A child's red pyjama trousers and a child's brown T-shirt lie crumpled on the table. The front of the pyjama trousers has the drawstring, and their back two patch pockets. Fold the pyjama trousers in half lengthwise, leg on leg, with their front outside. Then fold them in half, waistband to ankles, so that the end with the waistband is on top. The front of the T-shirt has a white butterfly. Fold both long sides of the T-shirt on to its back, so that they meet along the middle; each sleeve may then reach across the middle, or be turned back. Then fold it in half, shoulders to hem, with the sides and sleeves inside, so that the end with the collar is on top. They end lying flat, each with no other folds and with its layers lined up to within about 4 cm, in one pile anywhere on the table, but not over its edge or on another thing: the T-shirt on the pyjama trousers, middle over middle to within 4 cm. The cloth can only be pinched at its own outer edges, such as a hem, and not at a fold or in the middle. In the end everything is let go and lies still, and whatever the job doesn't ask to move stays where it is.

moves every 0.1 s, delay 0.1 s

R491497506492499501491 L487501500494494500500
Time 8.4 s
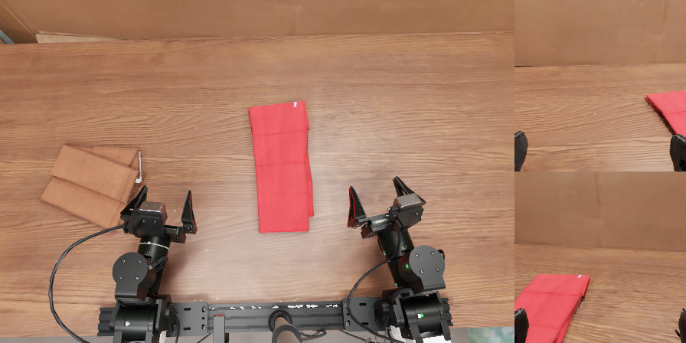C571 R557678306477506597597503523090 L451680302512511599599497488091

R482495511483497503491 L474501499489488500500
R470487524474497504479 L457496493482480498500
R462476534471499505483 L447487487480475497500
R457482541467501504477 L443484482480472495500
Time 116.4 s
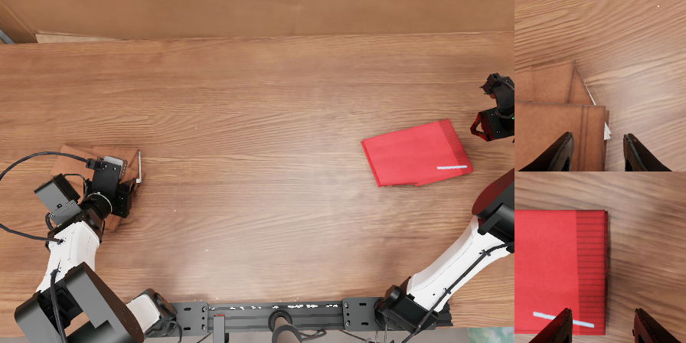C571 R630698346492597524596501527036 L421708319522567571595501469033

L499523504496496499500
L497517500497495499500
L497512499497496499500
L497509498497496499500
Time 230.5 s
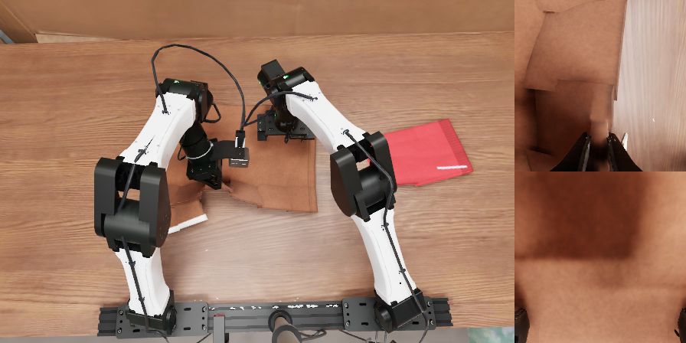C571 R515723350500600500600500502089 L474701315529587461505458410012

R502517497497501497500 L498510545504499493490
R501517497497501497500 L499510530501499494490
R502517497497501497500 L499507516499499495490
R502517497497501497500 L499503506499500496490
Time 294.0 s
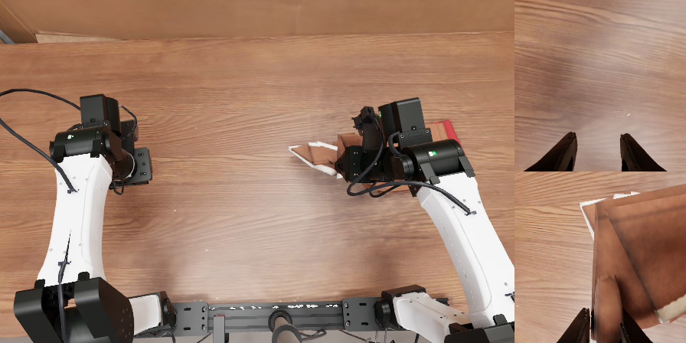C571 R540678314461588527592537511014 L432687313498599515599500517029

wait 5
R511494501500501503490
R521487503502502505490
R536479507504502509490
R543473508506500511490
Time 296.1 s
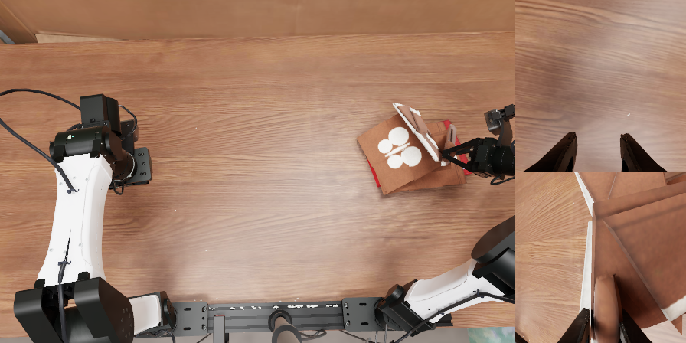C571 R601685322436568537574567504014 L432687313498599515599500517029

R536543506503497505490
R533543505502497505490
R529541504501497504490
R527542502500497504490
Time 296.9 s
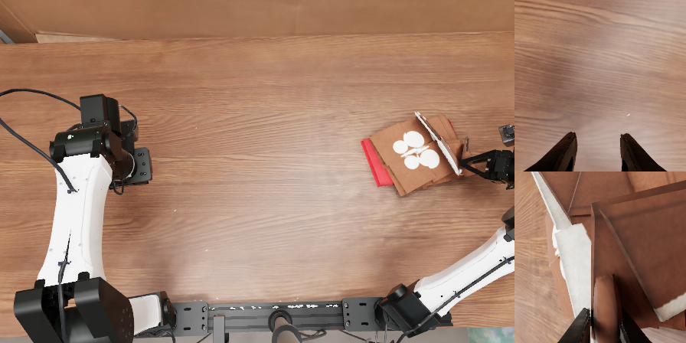C571 R621707326431564535570571507014 L432687313498599515599500517029

R500513495
R499512496498499503490
R498512496498499503490
R498513496498500503490
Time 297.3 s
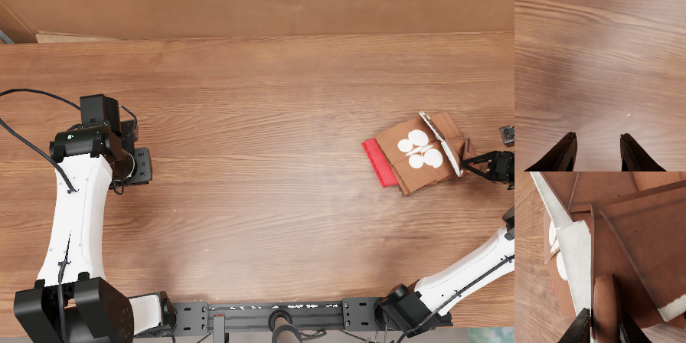C571 R621707326431564535570571509014 L432687313498599515599500517029

R498511496498500503490
R498508496498500502490
R498506497
R497504498
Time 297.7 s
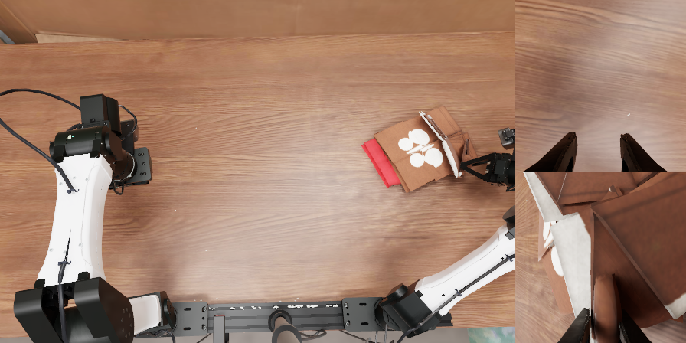C571 R621709325430563534569572508014 L432687313498599515599500517029

R498503498
R498502498
R499502499
hold
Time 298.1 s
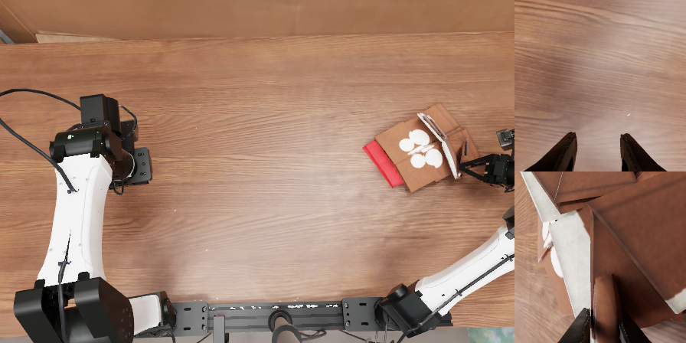C571 R621710325430563534568573507014 L432687313498599515599500517029

hold
hold
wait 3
R500495503500497495490
R500491506500495490490
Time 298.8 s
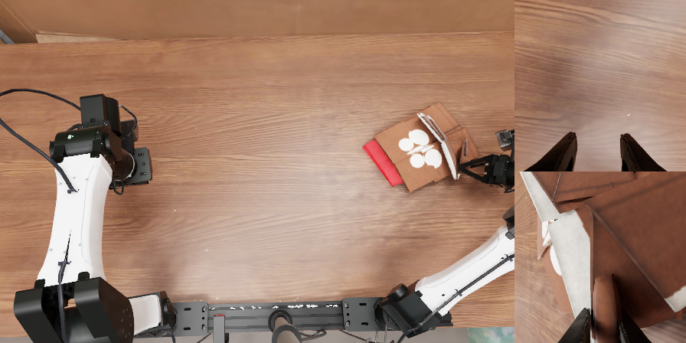C571 R621710324430563533569572507014 L432687313498599515599500517029

R500484511501490482490
R500475516502486476490
R502467521503483473490
R508463524505483472490
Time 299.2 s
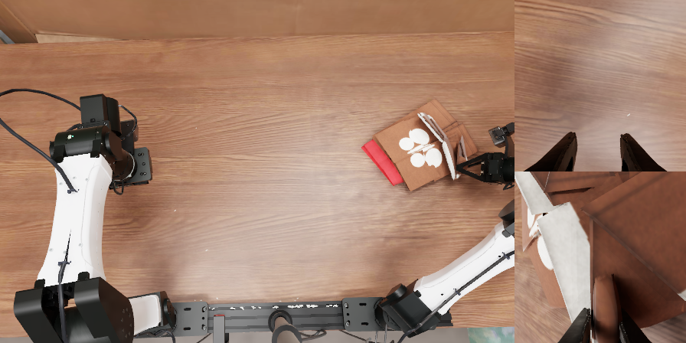C571 R620710327437574523577561515014 L432687313498599515599500517029

R516469523506485474490
R519475521506486477490
R520482518505490482490
R519491516504492487490
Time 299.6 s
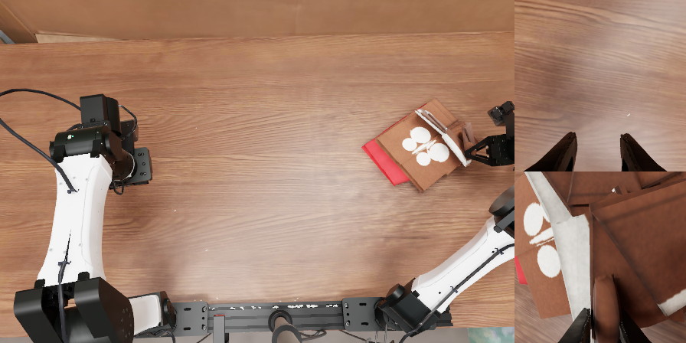C571 R626704334453586521587540529014 L432687313498599515599500517029

R516502513502495492490
R514507512501496495490
R508502509501497497490
R504496507502498497490
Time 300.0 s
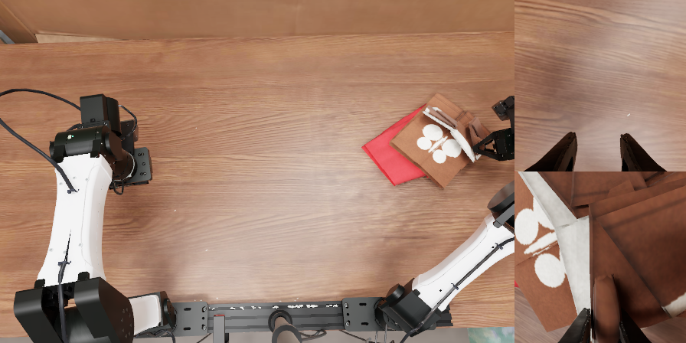C571 R631708336457588519588536532014 L432687313498599515599500517029

R501491506502498498490
R500490506503499498490
R500490506503499498490
R499491505502499498490
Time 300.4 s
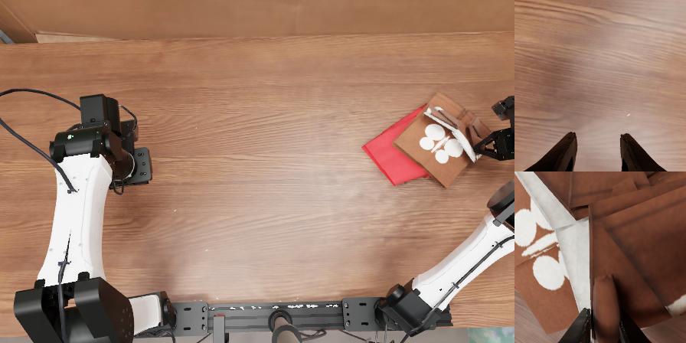C571 R632708336457588519588535532014 L432687313498599515599500517029

R499491504
R500492504
R499493504
R499493503
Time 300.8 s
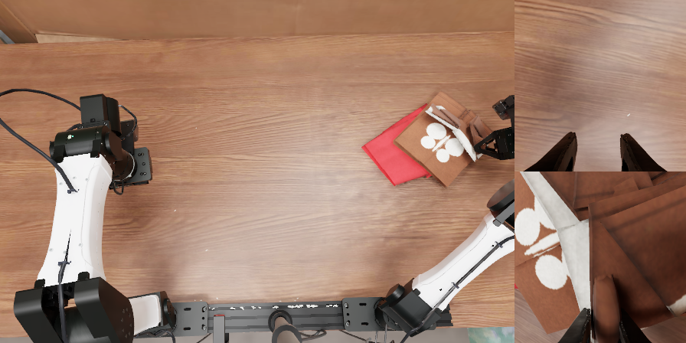C571 R632707337458589520588534533013 L432687313498599515599500517029

R498494502
R499496501
R499496500
R500496500
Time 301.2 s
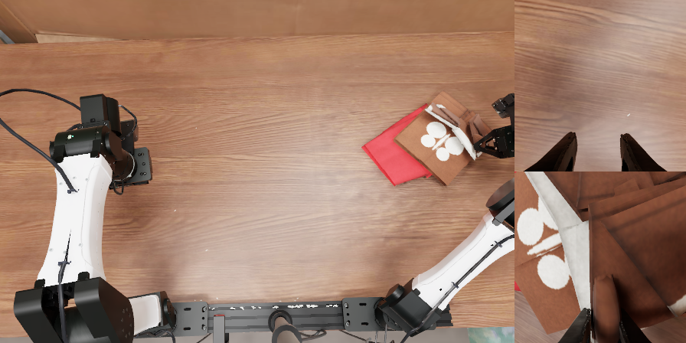C571 R632707338458589520588534533013 L432687313498599515599500517029

R500496500
R500496500
R500496500
R500497500
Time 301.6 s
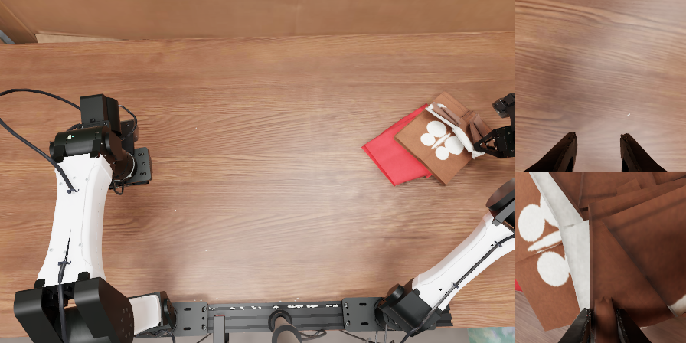C571 R632707338458589520588534533013 L432687313498599515599500517029

R500498500
hold
hold
hold
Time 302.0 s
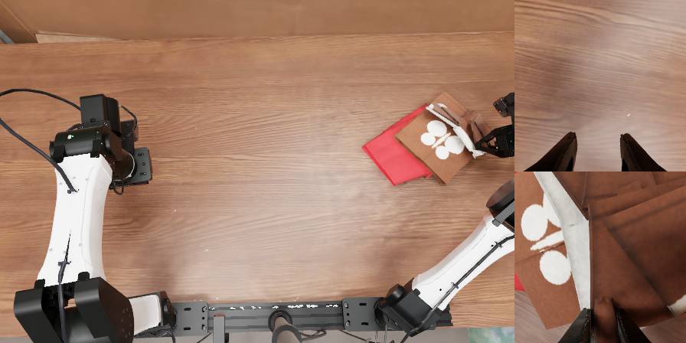C571 R632706338459589520588533534013 L432687313498599515599500517029

hold
R495501498 L513501506502504500507
R490502496 L525503512504508500507
R481503493 L545506519507514500513
R477505493498500501490 L558509520507517500510
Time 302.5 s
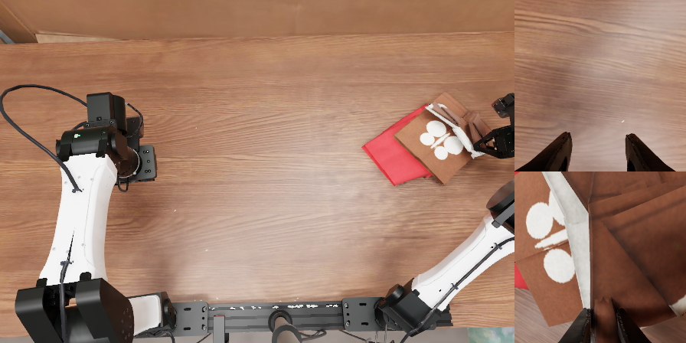C571 R629705337459589521588532535013 L438687317499598521600499510041

R474506491496500502490 L564511519507518500514
R475507491495500502490 L564512518507517499510
R476508490494500502490 L564514515506516499514
R476508490494501502490 L564514512506516500510
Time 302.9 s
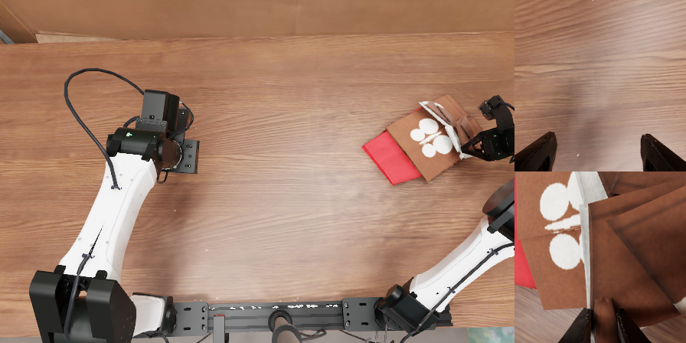C571 R621705334458589517587534536013 L461689325507594533599498487059

R476508490494501502490 L564513510506516500514
R475508490494501502490 L564513508506516500510
R475507490494501501490 L564513506506516499512
R475507490493501501490 L565512506506516499508
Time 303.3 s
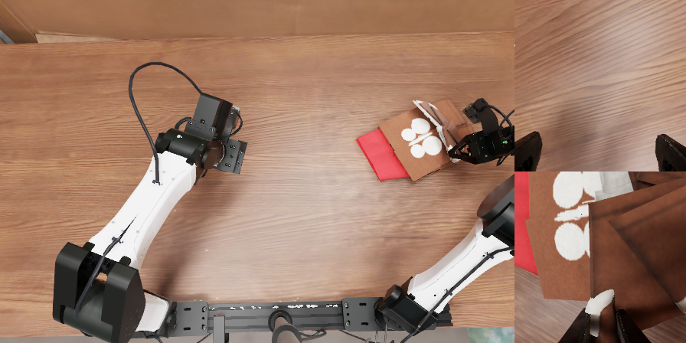C571 R612705332457589512586537536013 L483693330516591539594498467077

R484507492495501501490 L566510504506516498500
R492508495496501501490 L568507505507516498500
R498508496497502501490 L571502505509516497500
R499508497498502501490 L572499504510516496500
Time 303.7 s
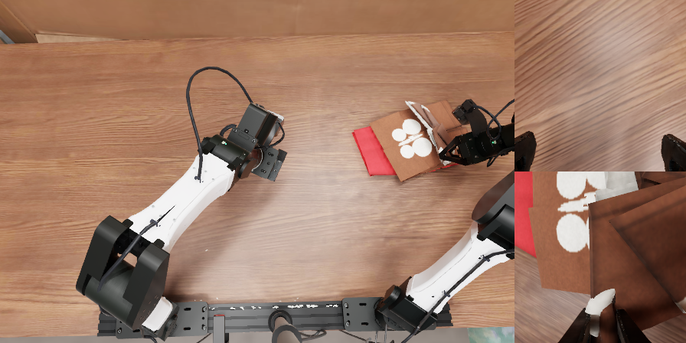C571 R609705331457590509586537535013 L505698330526587541587497450080

R499508497498502501490 L571500501509517496500
R499508497 L571501499509517496500
R499506497 L572502496508518496500
R500505498 L573502492508519495500
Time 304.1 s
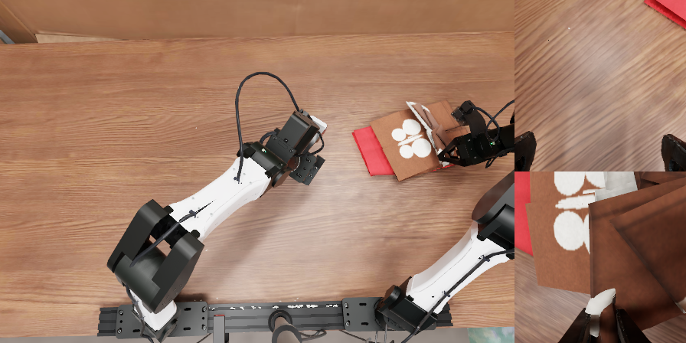C571 R608706330457590509586538534013 L528700330538582542577498436080

R500503499 L574501489508519494500
R501502500 L574501486508519494500
L574501482507520494500
L575502480507520494500
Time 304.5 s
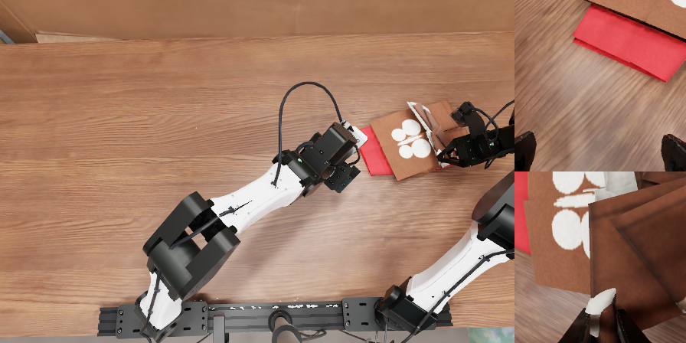C571 R608706330456590509586539533013 L550702327550576541564499423080

L552500485505515495500
L529498491503510497500
L513495496502506498500
L511492500502504498500
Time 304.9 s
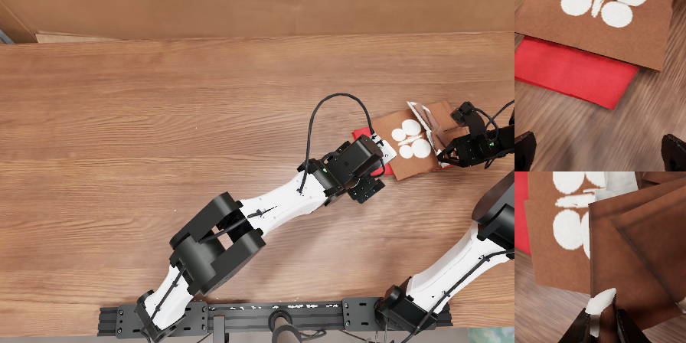C571 R608706330456590509586539533013 L561704322556574537555500417080

L510493500502503498500
L510493500502503498500
L507497499
L505499499
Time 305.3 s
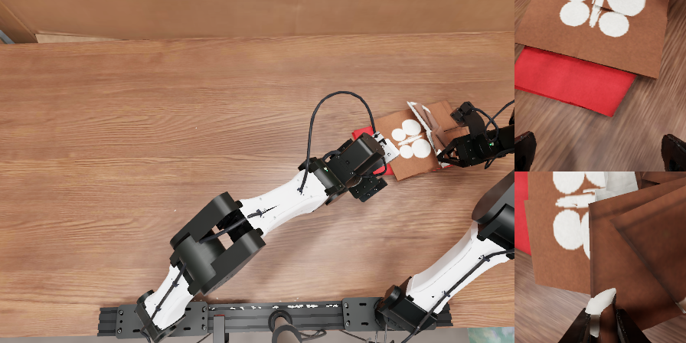C571 R608706330456590509586539533013 L563702323558572537554500416080

L502501499
L501500499
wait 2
L503504506500503499500
L504509513500506499500
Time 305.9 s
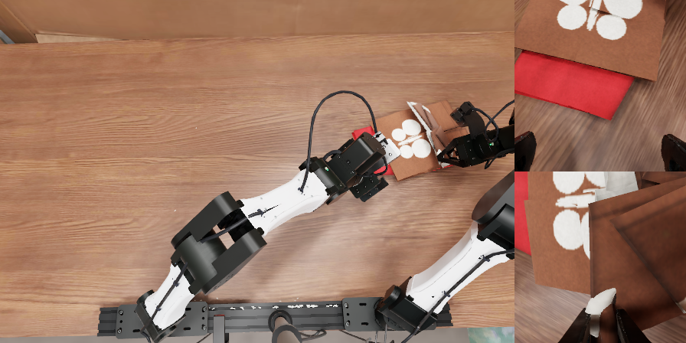C571 R608706330456590509586539533013 L564703323559572537553500415080

L506518522500511499500
L504523531501514498500
L503525536501515498500
L504524533501517498500
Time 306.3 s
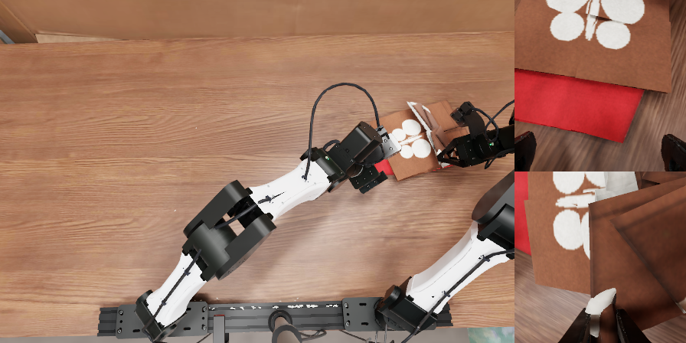C571 R608706330456590509586539533013 L567711334565570529541500409080

L505521523501515498500
L504520513500513498500
L502519505499508499500
L501517501499505500500
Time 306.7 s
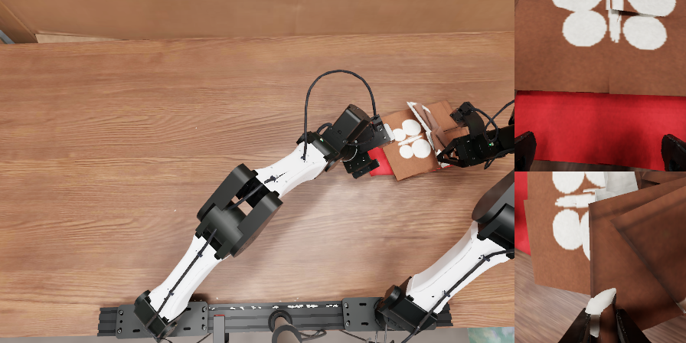C571 R608707330456590509586539533013 L569717339569569523531500405080

L499515501
L498514502
L495514502
L494514501
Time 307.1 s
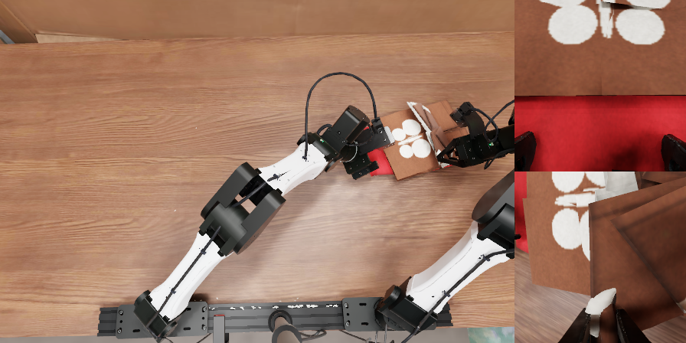C571 R608707330456590509586539533013 L571718339571567521529500404080

R497500499 L493514501498499502500
R494500499 L492514501498499502500
R490500496 L492514501498499503500
R484499493 L492514501498499503500
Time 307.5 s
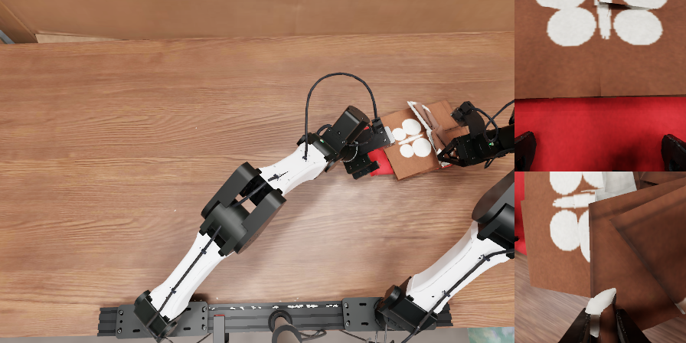C571 R608707330457590510586538533013 L571718339572566521528500404080

R480497492 L492513501498499503500
R479493493 L492513501498499503500
R483490495 L493512500498499503500
R487491496 L494511499499499503500
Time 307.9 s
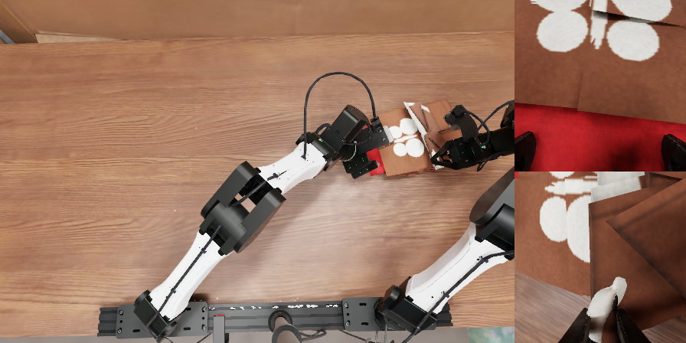C571 R604709329457590508586539533013 L570718340572566521529499404080

R491492496 L495511498
R492492496 L496511498
R493492497 L496510498
R493491497 L496510498
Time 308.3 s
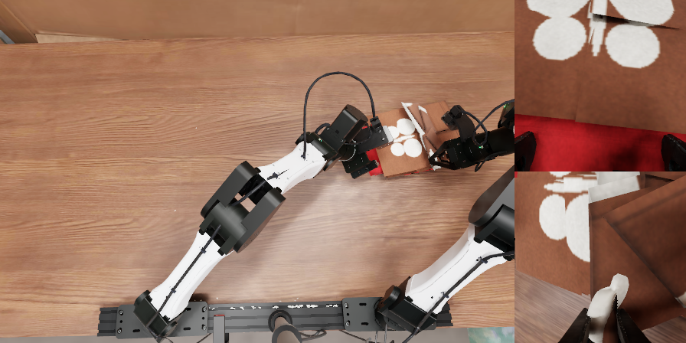C571 R604709329456590508586539533013 L570719340572566521528500404080

R494492498 L496509498
R496494499 L496509498
R497497499 L497505498
L498505499
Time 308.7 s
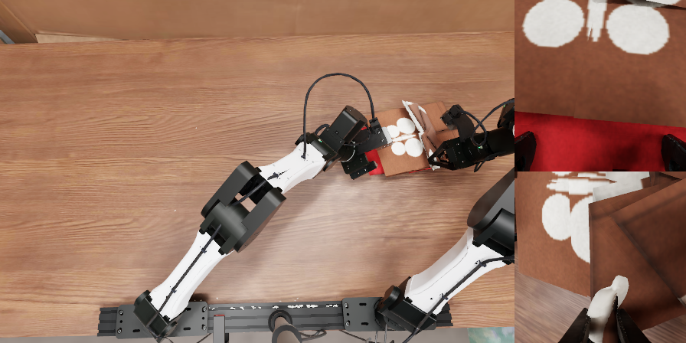C571 R603707328457590508586538533013 L570720339571567521528499404080

L498504499
L498504499
L498504499
L498504499
L498504499
L498504499
L498504499
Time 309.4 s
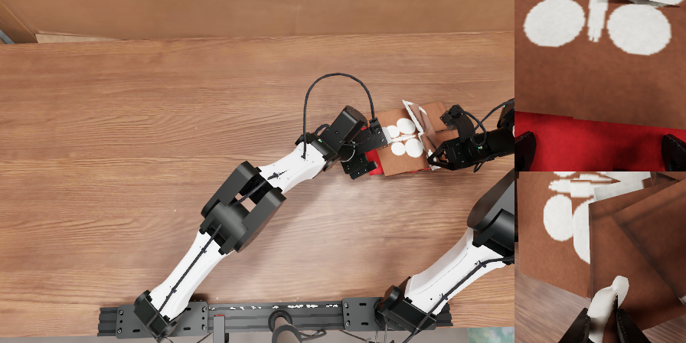C571 R602707328456590509586539533013 L570720339571567521528499404080

L498495499
L499486499
L505475500500498500500
L510465502500497498500
L523463504502495495500
L536462507503493491500
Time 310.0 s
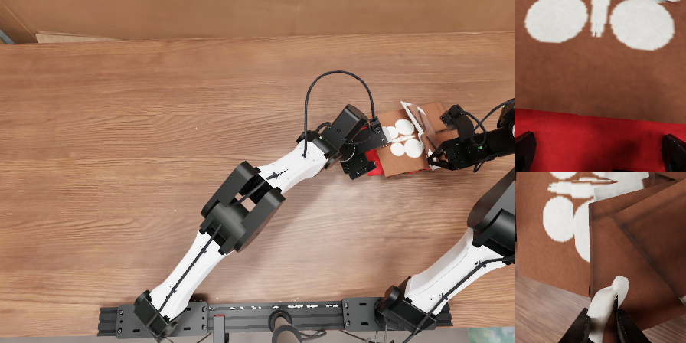C571 R602707328456590509586539533013 L569720340567571521532498405080

L542466507504493489500
L543471503503494488500
L533479501503495490500
L526485501503497491500
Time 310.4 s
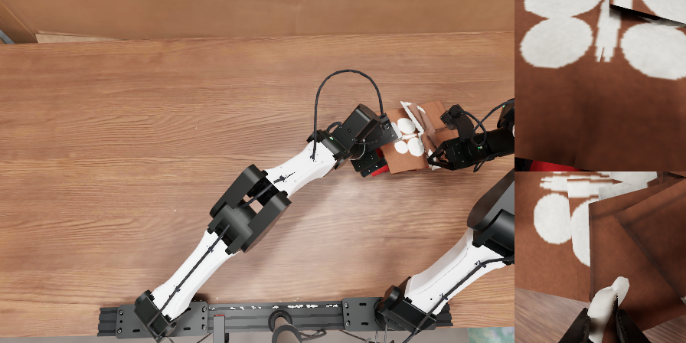C571 R602706328457590509586539533013 L576719341569568525536497407080

L519490500502498493500
L517494498502499494500
L516494497501499495500
L514494496501499496500
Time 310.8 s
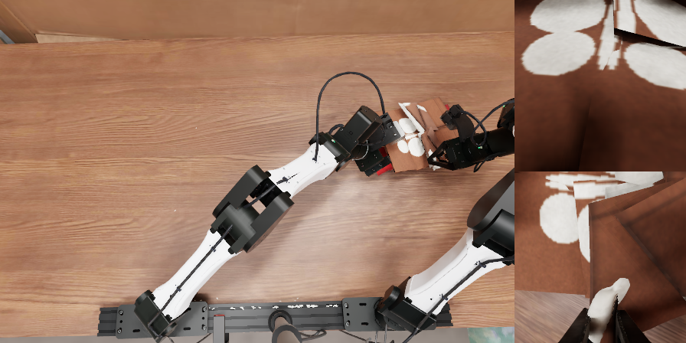C571 R602706328457590509586539533013 L577719342571565527537497407080

L513494495501500497500
L513494495501500497500
L513494495501500497500
L513494495501500497500
L513494495501500497500
L513494495501500497500
R504497503499501503490 L513494495501500497500
R507494505498503506490 L513493495501500497500
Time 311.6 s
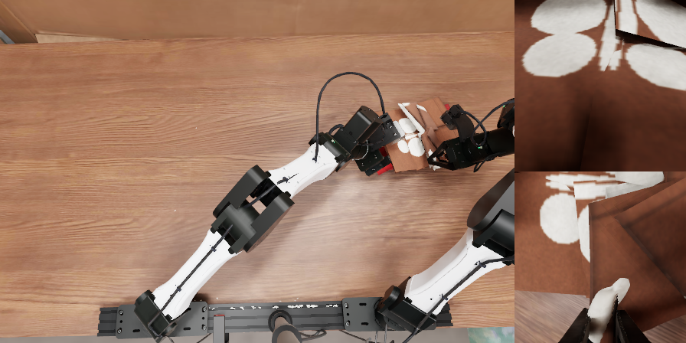C571 R602706328456590509586539533013 L577719343571565527537497407080

R514490512499506509490 L513493495501500497500
R519493516499508512490 L513493495501500497500
R526497515500509511490 L513493495501500497500
R529499514502508509490 L513493495501500497500
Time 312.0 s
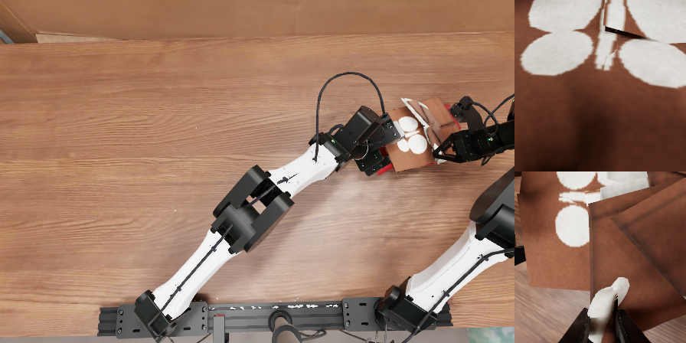C571 R605701331448585509584548527013 L577719343571565527537497407080

R529501513504507506490 L513493495501500497500
R529503512505505504490 L513493495501500497500
R529507511504504502490 L513493495501500497500
R529511509503503501490 L514493495501500497500
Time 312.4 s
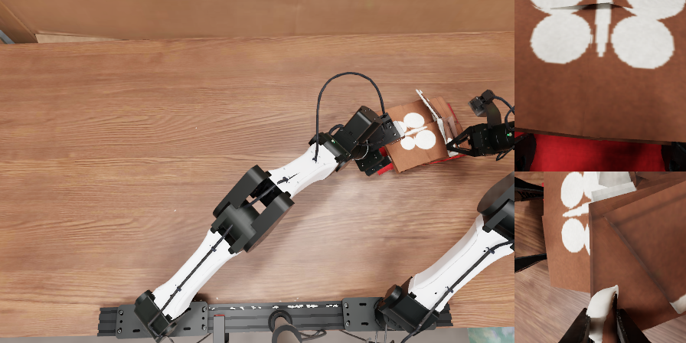C571 R613700335446583516583550524013 L577719343571565527538497407080

R528516507502502500490 L513493495501500497500
R527519505 L513493495501500497500
R526521504 L513493495501500497500
R525522503 L513493495501500497500
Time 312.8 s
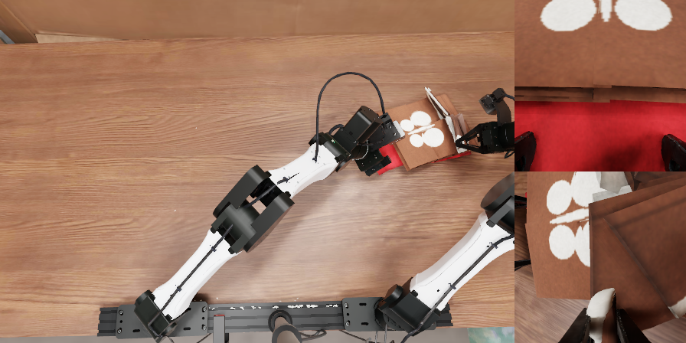C571 R619703338447583518584549523013 L577719343571565527538498407080

R519518501 L513493495501500497500
R513513499 L513493494501500497500
R510509498 L513493494501500497500
R509508498 L513493494501500497500
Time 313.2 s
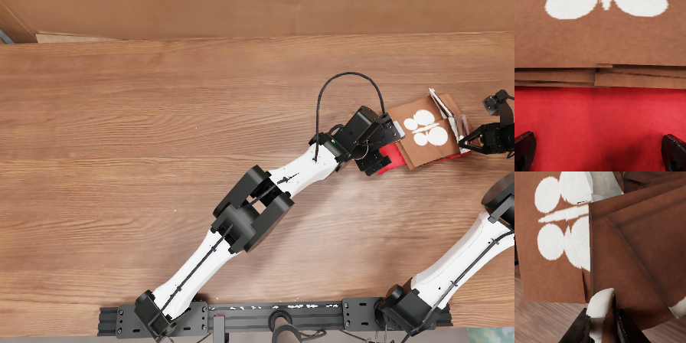C571 R622706339446582518584549523013 L577719343571565527538498407080

R509508497 L513493495500500497500
R509508497 L513493494500500497500
R508507497 L513493495500500497500
R505506498 L513493494500500497500
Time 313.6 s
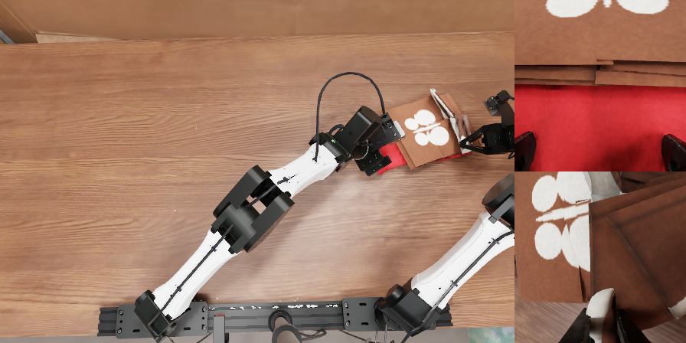C571 R623707338446582518584550523013 L577719343571565527538498407080

R503503499 L513493494501500497500
L513493494500500497500
L513493494500500497500
L513493495500500497500
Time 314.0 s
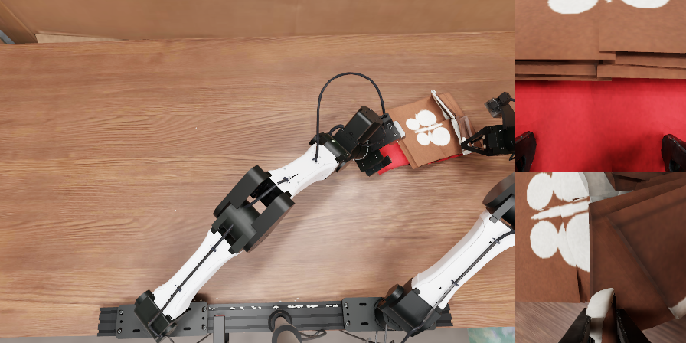C571 R624708338446582519584550523013 L578719343571565527538498407080

L513492494500500496500
L513492494500501496500
L513492493500501496500
L513492493500501497500
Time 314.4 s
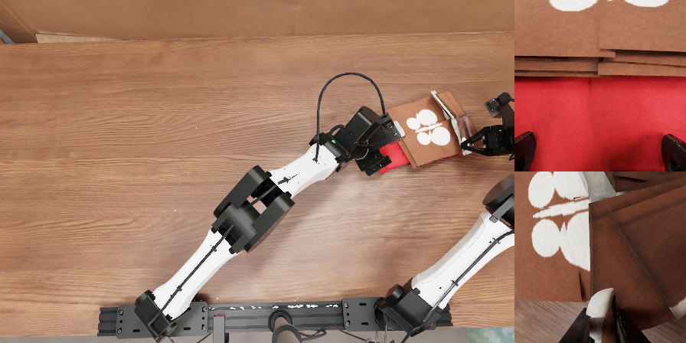C571 R624708338446582518584550523013 L578719343571565528538498408080

L513492493500501497500
L513492493500501497500
L513492493500501496500
R496500499500499499490 L513492493500501497500
R493500498500498498490 L513492493500501497500
R487499495499497497490 L513492493500501497500
R483495494499496495490 L513492493500501496500
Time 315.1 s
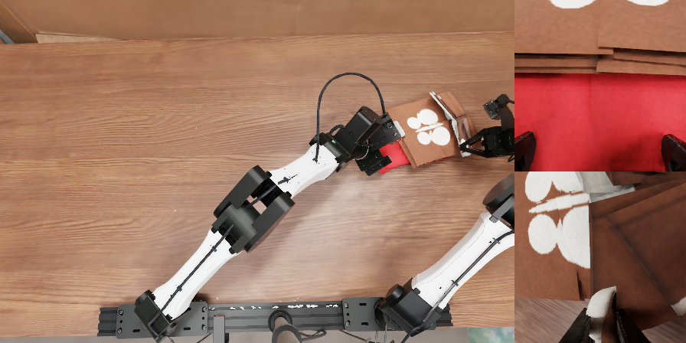C571 R623711336445582516583551522013 L578720343571565528538499408080

R481489494500495494490 L513492492500501496500
R479486496500494493490 L513492492499501497500
R476487497500493493490 L512492492499501497500
R476488497500493493490 L512492492499501497500
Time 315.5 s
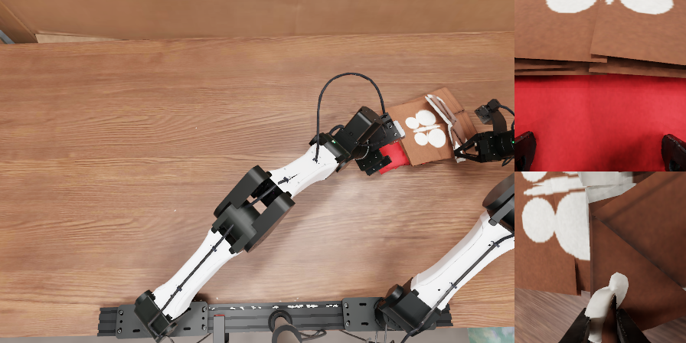C571 R619710334448585513584548525013 L578719343571565528538499408080

R477488496499493494490 L513492492499501497500
R477488496499494494490 L513492492499501497500
R483489497500496495490 L511485492499501497500
R487490499501497496490 L510478492499501497500
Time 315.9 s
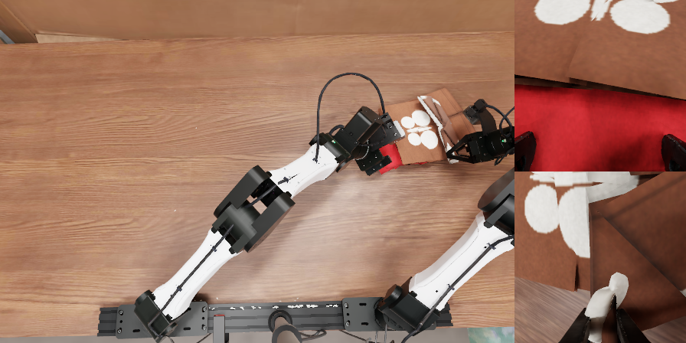C571 R615709333452587508585544529013 L578720343571565528538499408080

R490491500501498497490 L508468493500501496500
R491491501 L507456493500501496500
R491490501 L502448492500502496500
R490490502 L498440491502503495500
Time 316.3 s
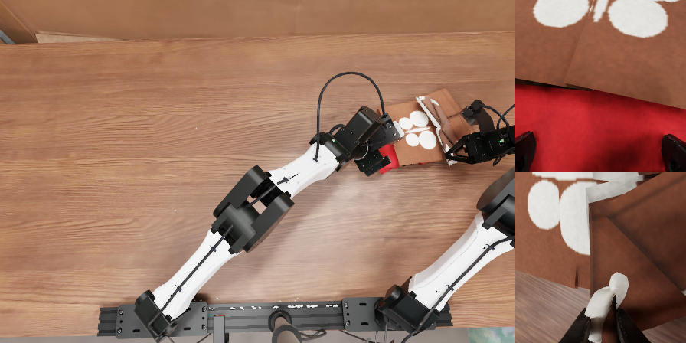C571 R614709332452588507585544530013 L576720342567569527539497408080

R492491502 L492437488503505495500
R496494502 L488433485504507495500
R500497501 L485428486505509494500
L484422489506509492500
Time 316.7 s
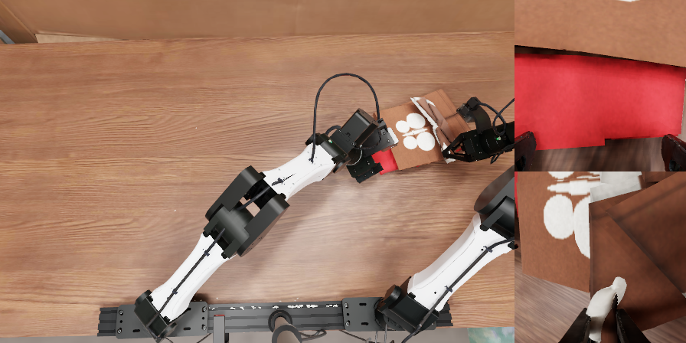C571 R612707333454588507585542532013 L567719336562576521536496407080

L495423495507508490500
L506429499508506488500
L513438500507505488500
L513444499506504489500
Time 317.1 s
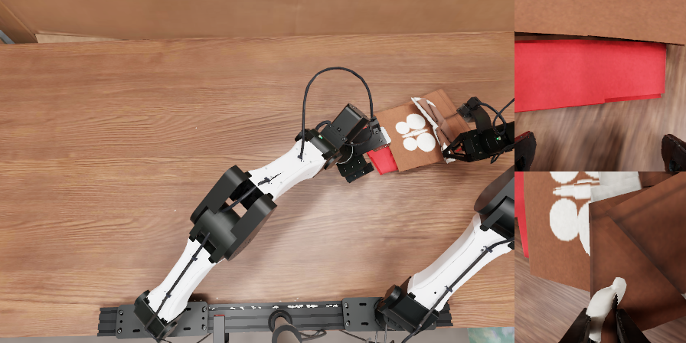C571 R612707333454588507585542531013 L563714335562576519532497405080

L513443500506504489500
L513443500505503489500
L512446501505503489500
L511453502505502491500
